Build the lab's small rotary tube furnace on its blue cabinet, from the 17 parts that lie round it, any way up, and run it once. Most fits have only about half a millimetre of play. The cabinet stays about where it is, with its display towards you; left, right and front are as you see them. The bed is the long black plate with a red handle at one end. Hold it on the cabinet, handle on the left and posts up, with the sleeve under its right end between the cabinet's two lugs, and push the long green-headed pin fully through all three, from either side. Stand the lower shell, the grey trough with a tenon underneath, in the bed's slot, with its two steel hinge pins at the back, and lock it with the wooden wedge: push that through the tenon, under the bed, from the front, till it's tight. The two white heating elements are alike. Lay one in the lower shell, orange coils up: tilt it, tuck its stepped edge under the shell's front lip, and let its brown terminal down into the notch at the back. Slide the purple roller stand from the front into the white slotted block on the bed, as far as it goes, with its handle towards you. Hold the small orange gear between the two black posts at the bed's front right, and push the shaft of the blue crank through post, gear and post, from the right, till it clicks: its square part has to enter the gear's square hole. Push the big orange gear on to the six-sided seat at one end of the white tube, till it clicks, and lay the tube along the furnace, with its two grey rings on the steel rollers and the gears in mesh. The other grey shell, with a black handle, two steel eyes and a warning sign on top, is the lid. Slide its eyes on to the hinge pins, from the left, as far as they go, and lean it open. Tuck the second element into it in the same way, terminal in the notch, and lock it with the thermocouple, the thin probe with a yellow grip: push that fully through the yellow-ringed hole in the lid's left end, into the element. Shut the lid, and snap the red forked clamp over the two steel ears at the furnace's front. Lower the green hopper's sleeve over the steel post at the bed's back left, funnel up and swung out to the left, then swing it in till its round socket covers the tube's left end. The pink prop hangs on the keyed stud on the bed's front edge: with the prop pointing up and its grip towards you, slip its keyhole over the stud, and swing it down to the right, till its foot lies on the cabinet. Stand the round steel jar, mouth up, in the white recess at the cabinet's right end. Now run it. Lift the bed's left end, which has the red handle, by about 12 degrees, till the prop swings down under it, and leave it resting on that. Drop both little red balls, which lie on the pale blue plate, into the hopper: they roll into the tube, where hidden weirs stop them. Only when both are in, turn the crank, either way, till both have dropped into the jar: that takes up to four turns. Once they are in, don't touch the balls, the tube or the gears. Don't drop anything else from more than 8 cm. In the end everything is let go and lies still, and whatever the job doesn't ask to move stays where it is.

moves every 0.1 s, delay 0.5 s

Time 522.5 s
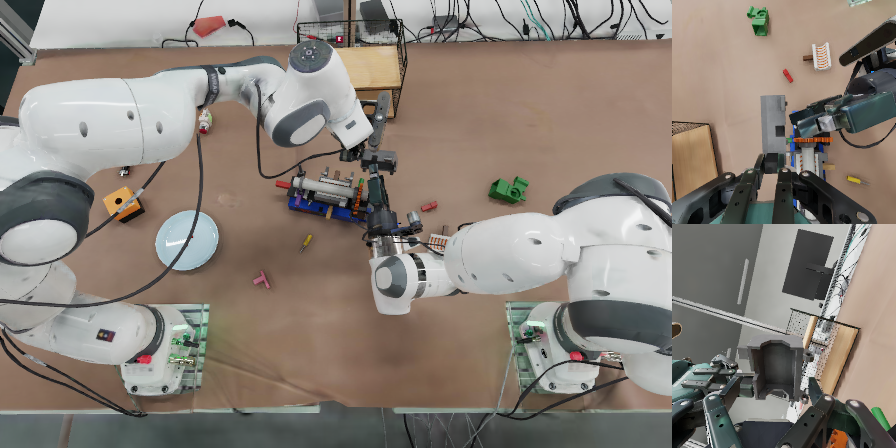C570 R522708363493491599528595511081e585611278 L513699370527596508476515404016e401601302

R512499495499504500500
R512499496499504500500
R512498497499504500500
R512498497499504500500
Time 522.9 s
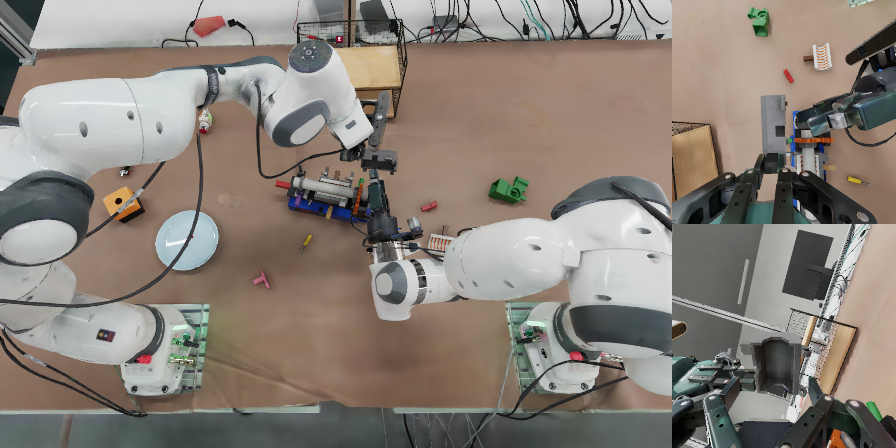C570 R522709360493491599528595511081e585611277 L513699370527596509477515404016e401601302

R509498497
R506497497
R503497498
R502496499
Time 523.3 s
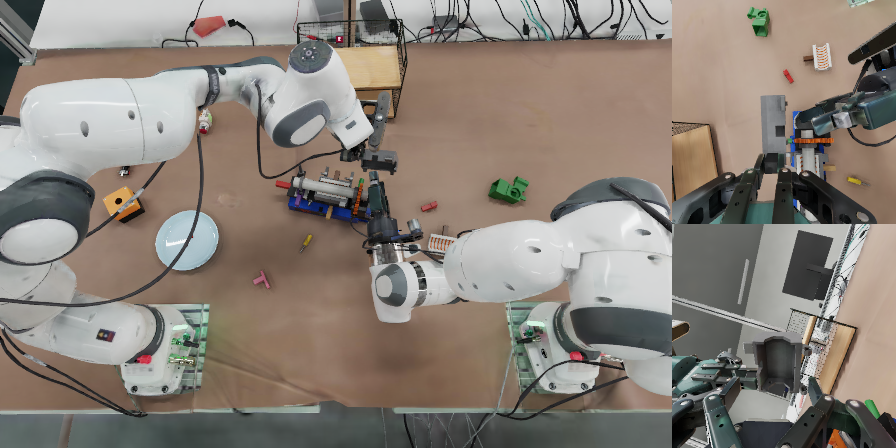C570 R522709359494491599528595510081e585611277 L513700370527596508477515404016e401601302

R501496500
R501497501
hold
hold
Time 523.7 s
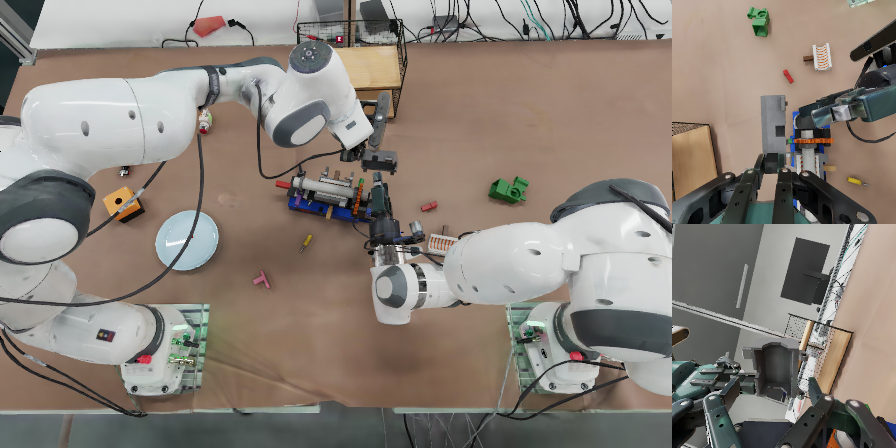C570 R524709359497491600528596509081e585611276 L513700370527596508477515404016e401601302

hold
R499502501
R499502501
R499502501
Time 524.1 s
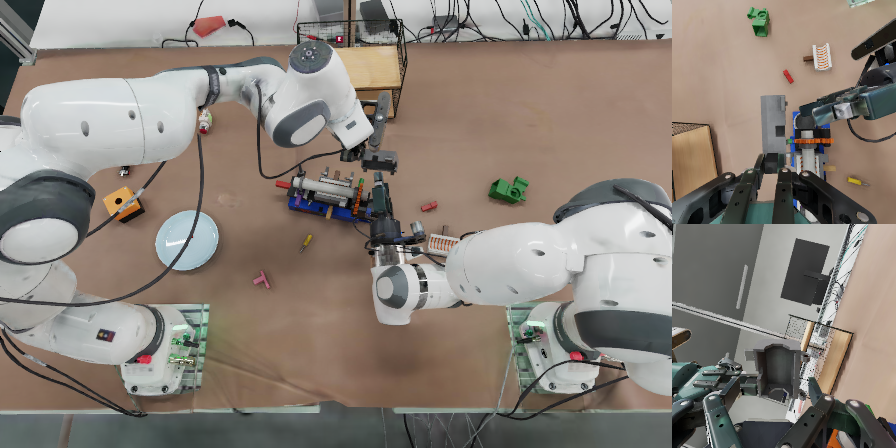C570 R525708358497491600528596509081e586611276 L513700370527596508477515404016e401601302

R499502501
R499502501
R499502501
R499501501
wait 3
R499501492499499501500 L492500502500500502490
R499502484 L483499504500500504490
R500501481497498507500 L469499507500500507490
R501500480494497513500 L458498510500499509490
R503497482491496520500 L445498512501499511490
R506493484488496524500 L435497514502498513490
R510489487487496525500 L432504512503498514490
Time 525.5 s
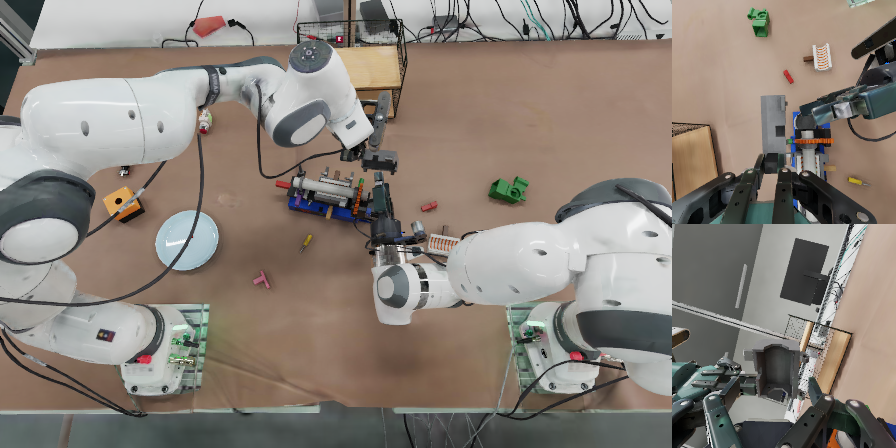C570 R525708358497492600528596508081e586610276 L513700370527596508476515404016e401601302

R513487490486497526500 L430512510503498515490
R516486494484497527478 L445523504503499514490
R517486497483498528478 L459529500503499512490
R517486500483498529479 L474527497503499509490
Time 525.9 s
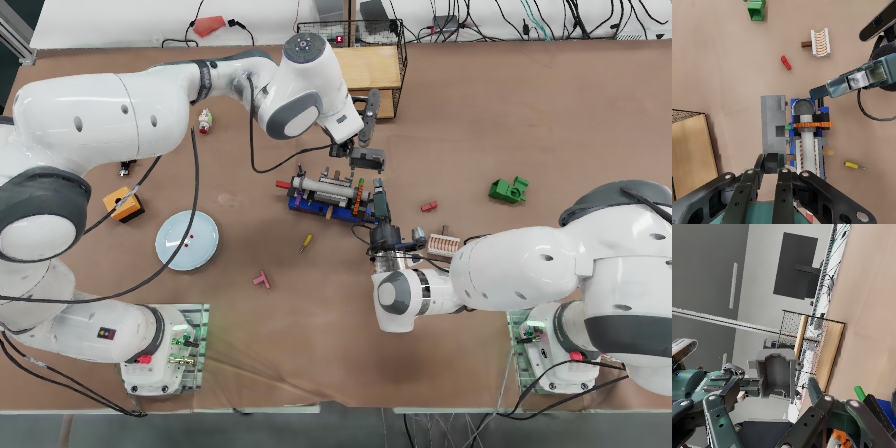C570 R524710354494497600518598504081e588608275 L504701374521598506475511404016e399601303

R516485501483498529494 L484523496503498506490
R514485502483498528500 L491515498503498504490
R513486504482498528500 L494509500503498502490
R513486506482499527500 L494505501503497502490
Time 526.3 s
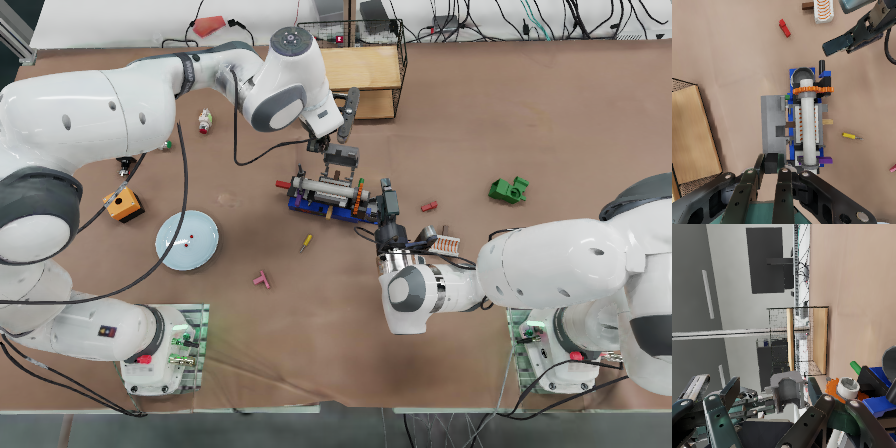C570 R525708351490510599494599489073e597602274 L489705378510599507475509404016e397599301

R513486507482500527500 L493503502504497501490
R513486508482501527500 L493502502504497501490
R513487508481502526500 L493502502504497502490
R514488509481503525500 L493502500503498502490
